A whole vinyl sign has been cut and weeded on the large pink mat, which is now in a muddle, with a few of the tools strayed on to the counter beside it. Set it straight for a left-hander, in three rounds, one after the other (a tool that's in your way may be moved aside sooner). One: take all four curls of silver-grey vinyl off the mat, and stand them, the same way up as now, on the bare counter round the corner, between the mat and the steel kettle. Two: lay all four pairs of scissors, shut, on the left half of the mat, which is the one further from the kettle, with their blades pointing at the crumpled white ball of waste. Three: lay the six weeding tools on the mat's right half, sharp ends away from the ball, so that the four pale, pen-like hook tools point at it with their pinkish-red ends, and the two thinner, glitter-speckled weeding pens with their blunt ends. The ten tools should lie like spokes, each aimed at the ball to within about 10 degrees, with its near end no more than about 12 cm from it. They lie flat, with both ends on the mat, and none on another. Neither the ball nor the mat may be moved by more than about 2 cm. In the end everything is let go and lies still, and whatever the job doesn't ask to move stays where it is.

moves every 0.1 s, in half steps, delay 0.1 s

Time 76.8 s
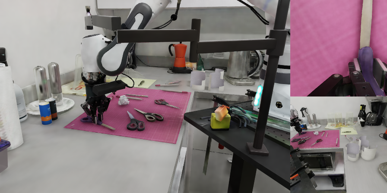C519 R451600463500600500430499429023e544462457

R501490502500496500477
R501478502
R504454505500472500490
R510432506500450500490
R520430508499418498490
R532436511500398496490
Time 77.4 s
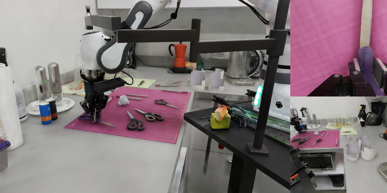C519 R449595464498600501445499417023e545461458

R542454513499384494490
R546470513499376494490
R547478510499372494490
R546482508499372494490
R544482508498370496490
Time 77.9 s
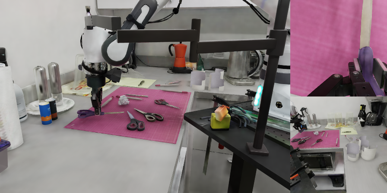C519 R452592468499600501517501401023e548457466

R541480507498370496490
R539490507498372496490
R539500507500374496490
R536516505500392496490
R530530501498410496490
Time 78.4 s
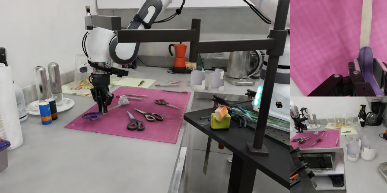C519 R457592471499600501581501441023e551457473

R522536494498440496490
R513534491497462499490
R505524491498478501490
R498514492496486502490
R495506494496490502490
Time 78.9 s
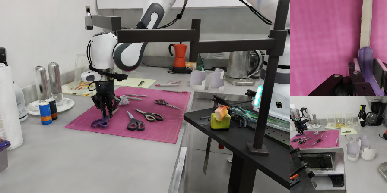C519 R460599470502600501592499461023e551460476

R494500496497492504490
R494498496499492503490
R494496496499492503490
R494496496499492503490
R496496495499492503490
R496498495498494501490
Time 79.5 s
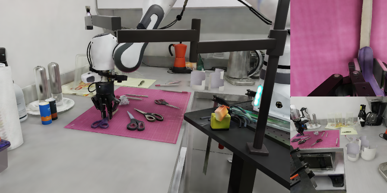C519 R460600470501600501593499463023e550461476

R498498496
hold
hold
hold
hold
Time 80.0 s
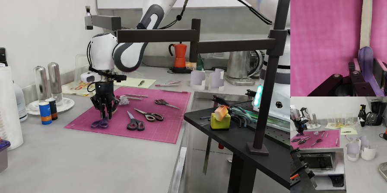C519 R459599470500600500593500464023e550461477

hold
hold
hold
R500498500500500500517
R500498500500500500517
R500488500500500500517
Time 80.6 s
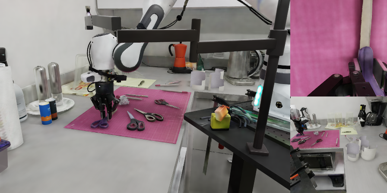C519 R459599470500600500593500464030e551461477

R502478499500500500510
R515448508500512500500
R533420517502522499500
R577402538501554497500
R619394553500580496500
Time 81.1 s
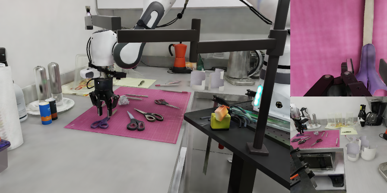C519 R459593472498600499590501456040e554456478

R657414566500602496500
R677436576503616496500
R688460579503624496500
R689472577502628499500
R685476574502630499500
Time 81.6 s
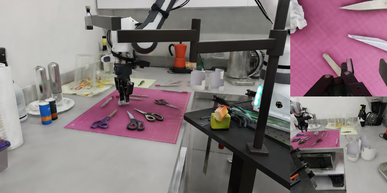C519 R484585488501600498542498409040e566440478

R683476573503630501500
R678474573503630501500
R676474572503630501500
R667474568503626501500
R656474564503622501500
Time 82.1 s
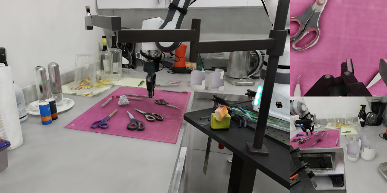C519 R514585504501600498465499406040e576430477

R623474547504596503500
R593474530504574503500
R556476510504546503500
R533478499501530502500
R520480495501518502500
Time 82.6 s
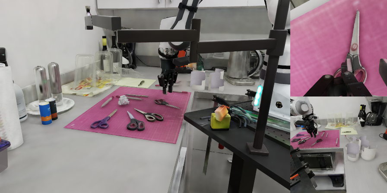C519 R529584511501600499431500428040e582426476

R515482495501514502500
R515484495501512502500
R517484494501512502500
R513486496501508502500
R510488497503506501500
